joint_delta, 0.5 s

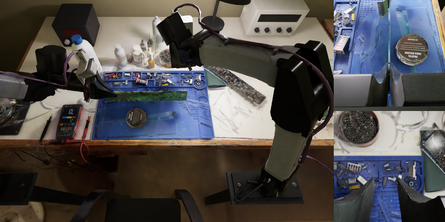R joints 41 113 90 -28 34 26, 422 -173 121, 76 -8 -64, 0 -99 12, 34. L joints -36 105 53 25 50 21, 290 74 94, 2 -96 -29, -100 -2 1, 2. Camera -77 -108 628, 49 -1 -87, 0 -100 1

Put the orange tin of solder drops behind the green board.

R437652685435429546501 L502506500500506504498
